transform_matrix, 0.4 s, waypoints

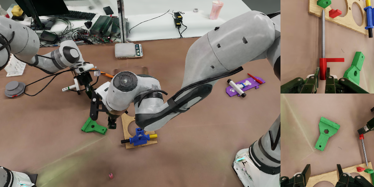R 226 96 143, 22 26 -94, 98 -8 21, 56. L 414 197 27, -63 -31 -71, -73 -6 68, 15. Camera -202 3 857, 62 -6 -79, -10 -99 0
right matrix: 0.021 0.975 0.220 0.226 0.962 -0.079 0.262 0.096 0.273 0.206 -0.940 0.143; gripper: 0.056
left matrix: 0.251 -0.735 -0.630 0.414 -0.949 -0.058 -0.311 0.197 0.192 0.676 -0.712 0.027; gripper: 0.015

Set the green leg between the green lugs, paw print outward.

right matrix: 0.360 0.911 0.202 0.221 0.837 -0.411 0.361 0.120 0.412 0.039 -0.911 0.111; gripper: 0.055
left matrix: 0.251 -0.735 -0.630 0.414 -0.949 -0.057 -0.312 0.197 0.193 0.676 -0.711 0.027; gripper: 0.000
